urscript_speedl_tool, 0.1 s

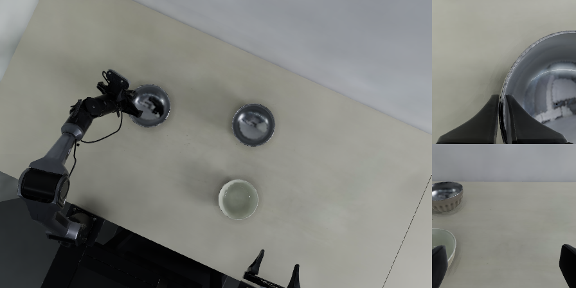R 178 1150 -298, 35 30 89, 93 2 -37, 100. L -267 1268 199, 39 85 34, 80 -14 -58, 5. Camera 1327, 0 100 3, 100 0 0

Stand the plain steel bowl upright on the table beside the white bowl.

speedl(in_tool([0.000, 0.000, 0.000, 0.00, 0.00, 0.00]), a=5) # right
rq_move(0) # right
speedl(in_tool([0.051, 0.013, -0.087, 0.00, 0.00, 0.00]), a=5) # left
rq_move(255) # left
